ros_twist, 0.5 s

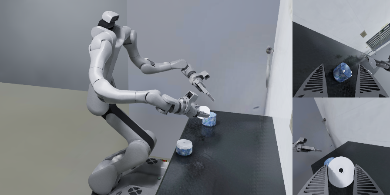R 464 -161 182, 45 81 -38, 76 -57 -31, 78. L 460 218 143, 59 -74 -31, -42 -61 67, 100. Base. Camera 659 -1848 874, -28 90 -34, 95 30 0

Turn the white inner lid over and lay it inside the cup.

right_twist: {linear: {x: 0.008, y: 0.079, z: 0.120}, angular: {x: 0.67, y: -0.16, z: 0.00}}
right_gripper: {position: 0.073}
left_twist: {linear: {x: 0.000, y: 0.000, z: 0.000}, angular: {x: 0.00, y: 0.00, z: 0.00}}
left_gripper: {position: 0.102}
cmd_vel: {linear: {x: 0.000, y: 0.000}, angular: {z: 0.000}}
